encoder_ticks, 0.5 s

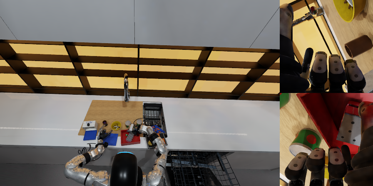R joints -71 -32 55 36 -36 -41 24, 362 1 46, 0 -1 -100, -41 -91 0, 55, tips -10 -61 143, -10 -132 145, 3 -82 91, 19 -84 92, 32 -91 84. L joints -53 87 -86 -21 -58 -10 58, 360 190 115, 69 -71 -15, 72 69 9, 58, tips -8 66 141, -8 140 142, 6 89 85, 19 95 84, 32 100 78. Camera -66 -42 963, 71 -1 -71, 1 -100 3
1240,1690,2676,2456,1634,1587,2320,55,-10,-61,143,-10,-132,145,3,-82,91,19,-84,92,32,-91,84,1440,3035,1065,1806,1384,1931,2709,58,-8,66,141,-8,140,142,6,89,85,19,95,84,32,100,78

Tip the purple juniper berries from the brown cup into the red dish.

1301,1528,2568,2220,1798,1676,2457,59,-10,-62,143,-10,-131,145,3,-82,91,19,-84,92,32,-91,85,1379,2903,1094,1855,1183,2128,2912,62,-8,67,141,-7,139,142,6,89,85,19,95,84,32,100,78
